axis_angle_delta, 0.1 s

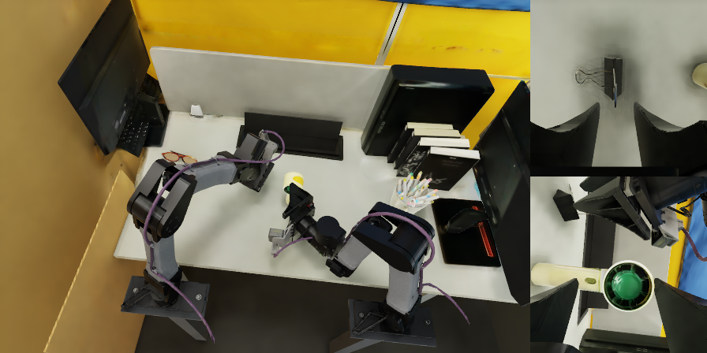R 300 -9 113, 70 70 -9, 4 9 100, 87. L 371 107 55, 51 -26 -82, -45 -89 0, 39. Camera -189 46 957, 54 3 -84, 10 -99 3

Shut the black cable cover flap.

right position: 0.1 0.2 1.0; rotation: 0.78 -0.63 -0.04 1.5; gripper: 8.7
left position: 1.1 -0.3 1.9; rotation: -0.37 -0.92 0.13 3.0; gripper: 3.9
